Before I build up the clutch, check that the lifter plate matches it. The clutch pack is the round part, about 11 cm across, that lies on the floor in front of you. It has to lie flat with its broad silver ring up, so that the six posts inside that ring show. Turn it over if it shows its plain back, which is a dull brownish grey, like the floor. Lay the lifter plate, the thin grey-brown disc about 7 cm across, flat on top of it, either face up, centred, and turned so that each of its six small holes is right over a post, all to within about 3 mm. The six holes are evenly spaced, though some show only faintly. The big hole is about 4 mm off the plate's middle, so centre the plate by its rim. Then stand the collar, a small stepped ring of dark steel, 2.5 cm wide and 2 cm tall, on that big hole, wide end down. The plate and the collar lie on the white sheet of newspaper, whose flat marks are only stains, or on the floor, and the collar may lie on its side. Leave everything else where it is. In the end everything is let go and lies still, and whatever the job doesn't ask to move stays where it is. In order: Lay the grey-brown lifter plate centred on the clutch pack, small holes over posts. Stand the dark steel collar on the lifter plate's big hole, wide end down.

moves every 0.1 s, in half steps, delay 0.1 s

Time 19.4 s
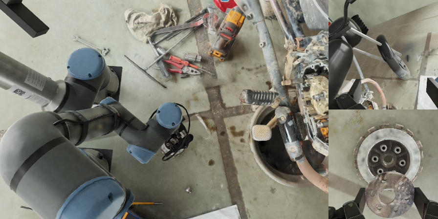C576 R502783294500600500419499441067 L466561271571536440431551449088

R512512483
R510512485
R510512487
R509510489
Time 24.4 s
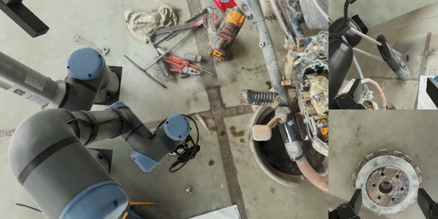C576 R507784286500600499419499441076 L466561271571536440431551449088

R502494502
hold
hold
R509500491
R527498463
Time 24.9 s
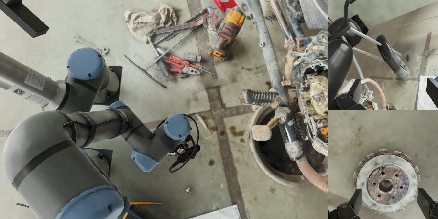C576 R507783286500600500419499441076 L466561271571536440431551449088

R548498422
R562498381
R562500351
R551500337
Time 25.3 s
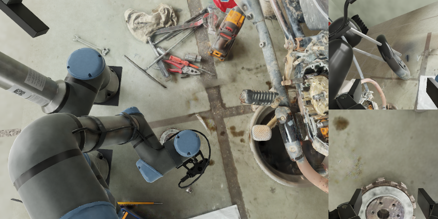C576 R517782267500600500419500441076 L466561271571536440431551449088

R537502341500502500500
R521502366
R510500408
R503500458
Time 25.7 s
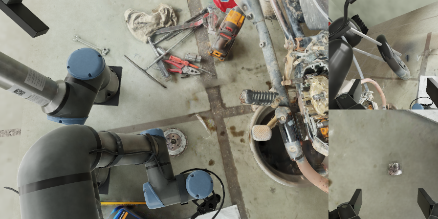C576 R522783242500600500419500442076 L466561271571536440431551449088

R501500490
hold
hold
hold
R500502500507500505462
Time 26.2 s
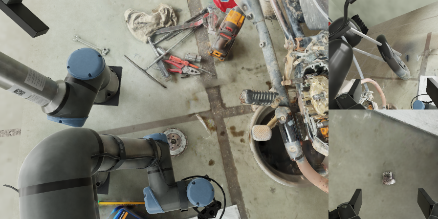C576 R522783241500600500419500442076 L466561271571536440431551449088

R502504498515498510462
R502508496524496519462
R502510496529496524478
R502510496531496526492
